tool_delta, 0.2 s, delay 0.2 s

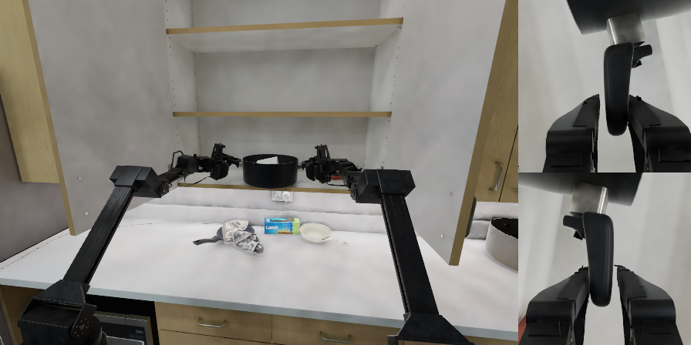R 225 203 1014, -36 9 93, -17 -99 3, 16. L -124 200 1061, 59 8 81, -19 98 4, 17. Camera 644, 0 24 97, 100 0 0

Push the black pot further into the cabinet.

R498494505500498502520 L503502505501499498519
